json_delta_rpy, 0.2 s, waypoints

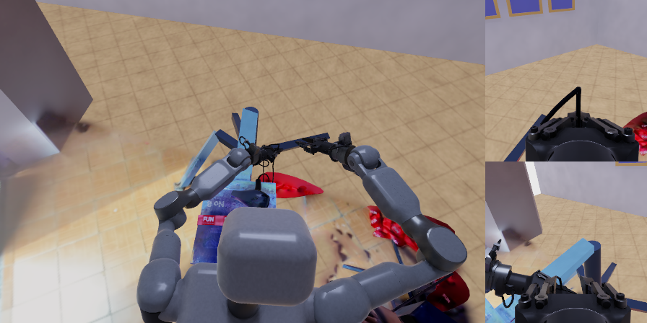R 667 -214 225, 62 61 -50, 63 -76 -15, 40. L 734 -153 66, 57 -70 -42, -78 -63 0, 5. Camera -108 -5 1193, 56 3 -83, 5 -100 0

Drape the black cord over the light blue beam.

{"right": {"grip": 0.45}, "left": {"rotation": {"roll": 0.0, "pitch": -0.1, "yaw": 0.0}, "grip": 0.00}}
